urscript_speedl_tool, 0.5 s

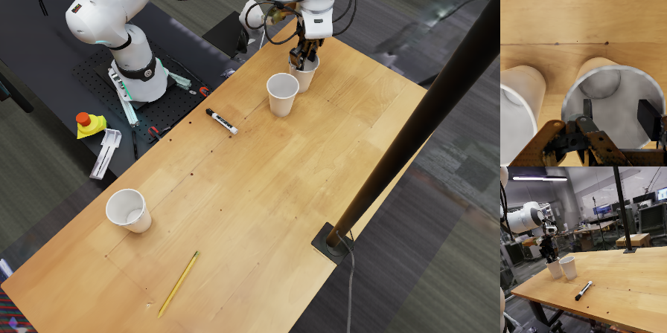R 148 796 727, 0 100 0, 67 0 75, 45. Camera 893, -1 90 44, 100 2 0

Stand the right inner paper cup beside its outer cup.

speedl(in_tool([0.005, -0.114, -0.076, 0.00, 0.01, 0.00]), a=5)
rq_move(112)
